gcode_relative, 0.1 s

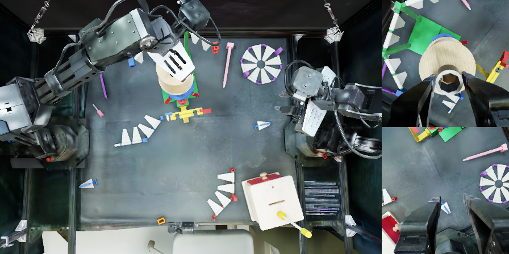R 93 -242 301, 22 47 -85, 92 -40 1, 30. L 198 36 311, 16 -20 -97, -77 -64 0, 36. Camera -20 6 857, 9 -2 -100, -1 -100 2

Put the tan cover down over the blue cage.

T2 G91 G1 X0.9 Y-1.7 Z-2.4 A0.0 B0.0 C0.0 S0.0
